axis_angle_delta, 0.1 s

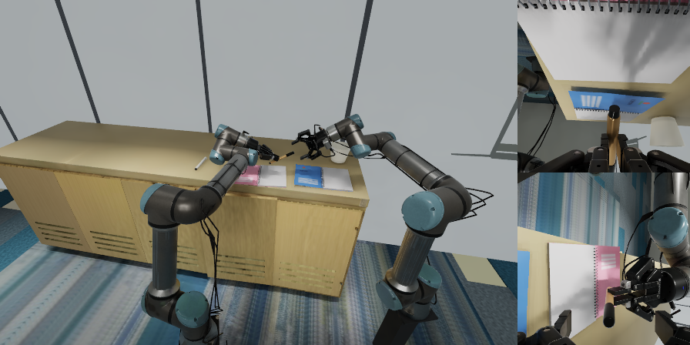R 510 -31 158, 22 82 -53, 13 51 85, 88. L 538 60 114, -20 -88 -43, 98 -21 -2, 12. Camera -566 325 719, 84 -13 -52, -15 -99 1

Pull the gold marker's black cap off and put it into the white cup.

left position: -1.0 -1.9 0.6; rotation: -0.63 -0.13 -0.76 4.4; gripper: 0.0
